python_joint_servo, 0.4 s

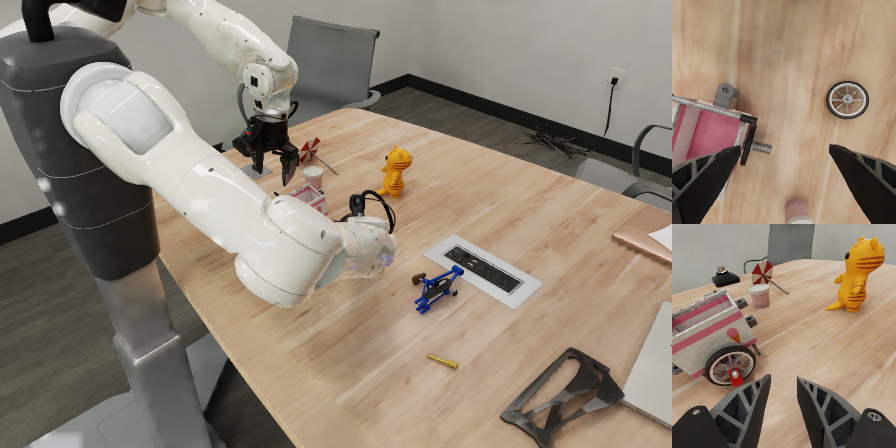R joints -66 -18 30 -95 60 -6 25, 420 -198 68, 52 72 -46, 77 -63 -11, 22. L joints -23 -80 41 -93 -17 -14 -59, 384 23 134, -3 9 -100, -13 99 9, 79. Camera -241 -856 752, 56 59 -58, 72 -69 0
right.servo_j([-1.156, -0.310, 0.520, -1.654, 1.044, -0.102, 0.437])
right.gripper.move(0.022)
left.servo_j([-0.403, -1.404, 0.721, -1.616, -0.289, -0.239, -1.035])
left.gripper.move(0.079)

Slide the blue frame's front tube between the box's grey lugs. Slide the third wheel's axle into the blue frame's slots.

right.servo_j([-1.154, -0.226, 0.544, -1.828, 1.161, 0.092, 0.177])
right.gripper.move(0.024)
left.servo_j([-0.400, -1.321, 0.778, -1.772, -0.234, -0.038, -0.993])
